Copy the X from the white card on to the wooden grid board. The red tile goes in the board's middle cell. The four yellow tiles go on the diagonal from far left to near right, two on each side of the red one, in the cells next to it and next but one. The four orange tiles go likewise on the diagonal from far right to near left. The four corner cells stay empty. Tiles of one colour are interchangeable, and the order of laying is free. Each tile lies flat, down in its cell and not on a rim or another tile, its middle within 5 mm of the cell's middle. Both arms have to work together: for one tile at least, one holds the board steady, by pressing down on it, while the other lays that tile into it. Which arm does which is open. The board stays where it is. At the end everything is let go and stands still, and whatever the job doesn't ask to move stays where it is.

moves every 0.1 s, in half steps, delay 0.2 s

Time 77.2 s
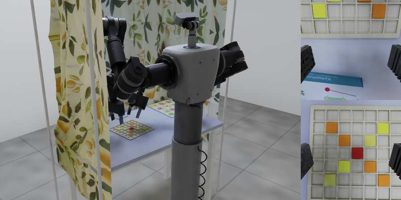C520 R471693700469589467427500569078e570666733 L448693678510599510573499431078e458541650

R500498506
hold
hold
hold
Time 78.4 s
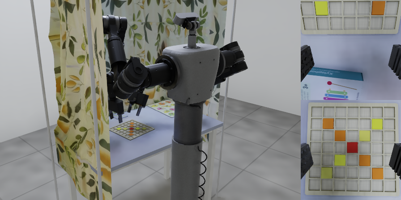C520 R472691704469589467428500569079e570665735 L447692678510599510572500431080e459539649

hold
hold
hold
hold
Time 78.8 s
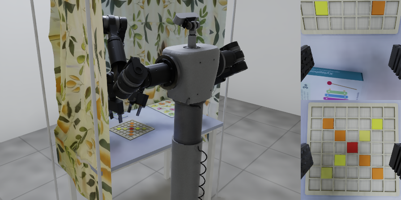C520 R472691704469589467428500569079e570665735 L447692678510599510572500431080e459539649

done
